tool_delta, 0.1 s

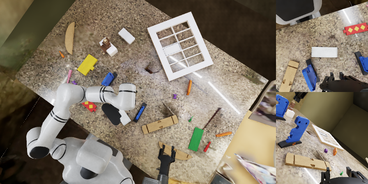R 167 1049 -183, 24 29 93, 82 -57 -3, 48. L -57 971 51, -7 100 -4, -61 -1 80, 21. Camera 1163, 1 99 11, 100 -1 0

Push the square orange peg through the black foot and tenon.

R500500500500500500501 L512534500499502511501
